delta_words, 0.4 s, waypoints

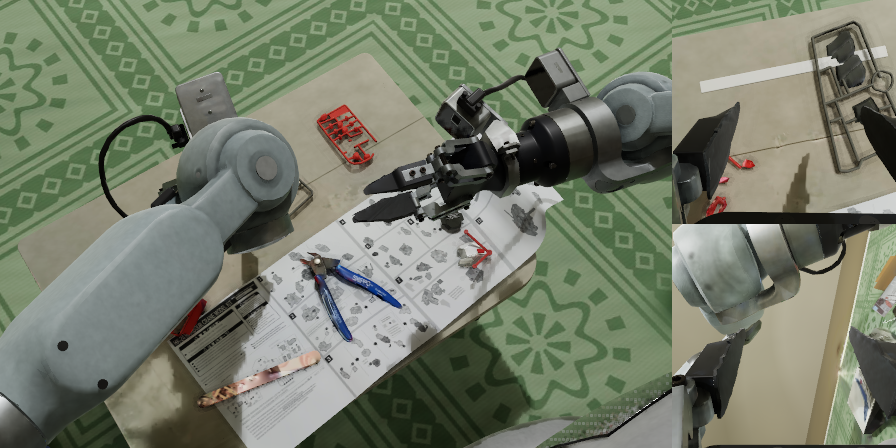R 29 713 385, -93 -8 -36, -13 99 11, 66. L -133 877 500, -18 87 46, 93 0 37, 76. Camera 950, 0 89 45, 100 0 0

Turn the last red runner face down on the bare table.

R left 26 down 8 away 2 tipaway 0 close 1 L left 25 up 11 near 49 cw 11 open 6
